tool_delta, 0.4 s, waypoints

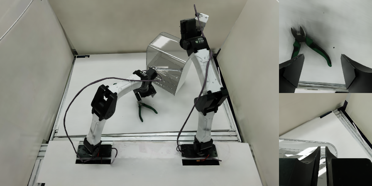R 282 581 697, 48 37 79, 85 1 -52, 9. L 20 883 507, 3 97 24, 91 -12 40, 73. Camera 956, -2 85 53, 100 3 0

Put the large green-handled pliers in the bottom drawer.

R500501497500500499499 L487471497512483491505
